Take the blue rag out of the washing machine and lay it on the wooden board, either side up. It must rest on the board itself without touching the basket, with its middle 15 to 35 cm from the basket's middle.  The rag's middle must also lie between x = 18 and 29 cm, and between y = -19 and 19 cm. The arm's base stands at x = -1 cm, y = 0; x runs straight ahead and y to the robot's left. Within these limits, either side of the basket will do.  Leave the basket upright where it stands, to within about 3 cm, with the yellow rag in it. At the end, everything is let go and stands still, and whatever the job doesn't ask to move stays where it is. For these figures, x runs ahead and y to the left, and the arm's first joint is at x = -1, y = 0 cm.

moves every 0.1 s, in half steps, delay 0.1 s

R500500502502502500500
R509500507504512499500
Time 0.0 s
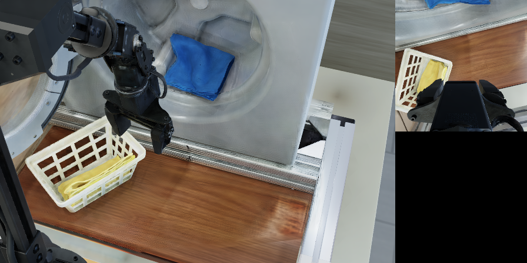C550 R484643367510599507416505555052

R512500516510522499500
R515500524514532502500
R517500533520540503500
R521498537524546503500
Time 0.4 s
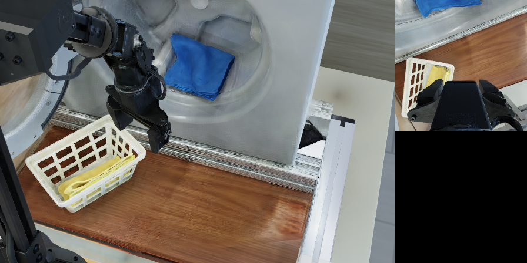C550 R484643369510599511427500568052

R524498542527552506500
R528496544529556506500
R532494545529560508500
R532492543529560510500
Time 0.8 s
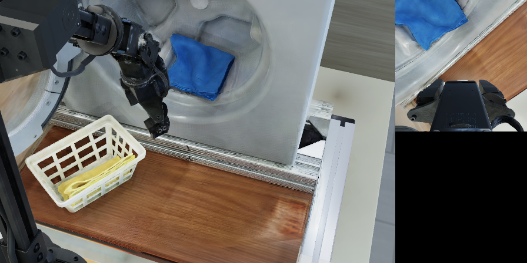C550 R486642377512596525457482588052

R534492541531558513500
R536490542531556513500
R537490538528554514500
R536490533526548514500
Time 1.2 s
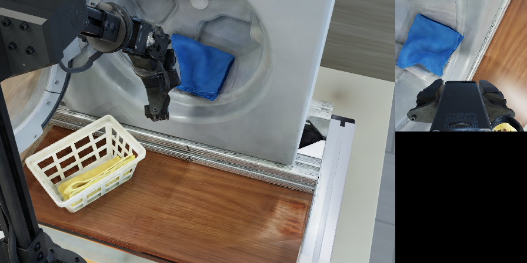C550 R489641384515592537493464593052

R534492529523542511500
R531492525519534509500
R528494518515524506500
R523496511510516501500
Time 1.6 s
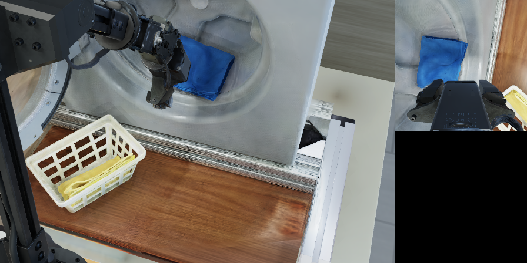C550 R492639390518587546525451583052

R519498507506510499500
R515500506
R516500504
R514500502
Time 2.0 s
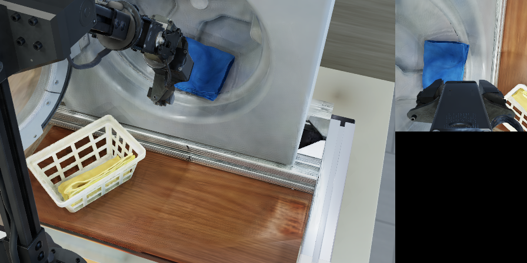C550 R493639391519586548530449580052

R514500504
R512500504
R508498503
hold
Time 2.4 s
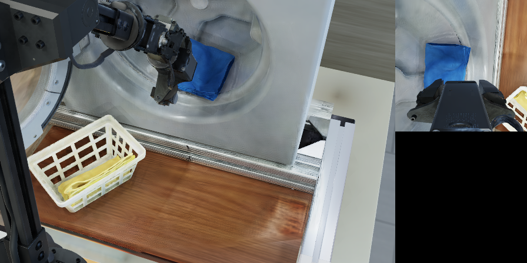C550 R495639392520585548531448579052

hold
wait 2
R505520511
R509538523
R507544521
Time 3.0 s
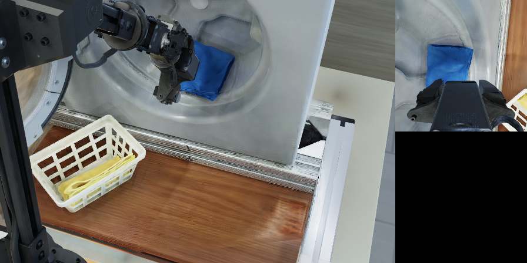C550 R496640393521585549531447579052

R506536515
R501518508498498500460
R499506504500498500460
R498500502500500500461
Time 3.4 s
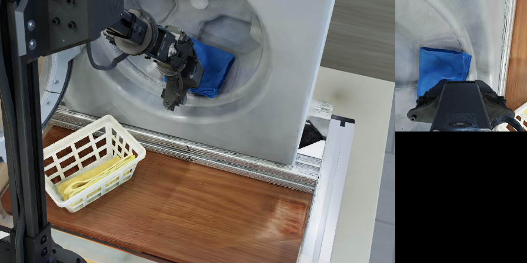C550 R497646396520585548530448580029

R498500500500500500480
R496500497498498502485
R496500499498498500485
R498502500500500500485
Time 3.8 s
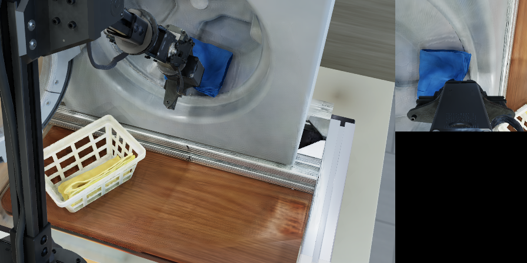C550 R497646396521585549530447579015

R497480495
R495460491
R490444470
R485434453
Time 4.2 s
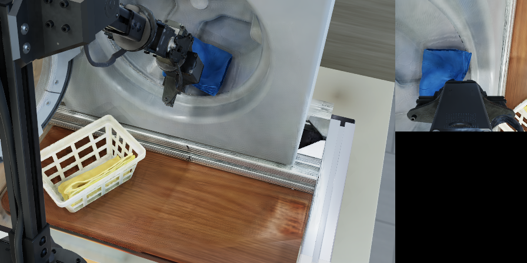C550 R496642395520585548531448579015

R489458464
R498482486
R499498494
R499500494
